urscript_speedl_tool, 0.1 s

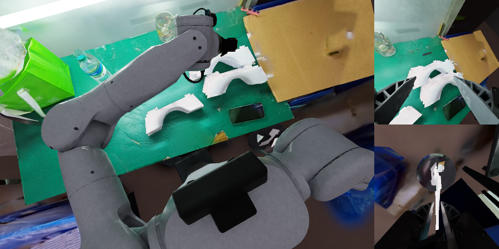R 579 1068 103, 18 94 30, -86 0 50, 14. L 97 548 349, 32 81 50, 95 -28 -16, 78. Camera 796, 0 98 17, 100 0 0

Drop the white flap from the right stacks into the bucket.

speedl(in_tool([0.003, -0.001, -0.004, 0.00, 0.00, 0.00]), a=5) # right
rq_move(128) # right
speedl(in_tool([0.000, 0.000, 0.000, 0.00, 0.00, 0.00]), a=5) # left
rq_move(0) # left
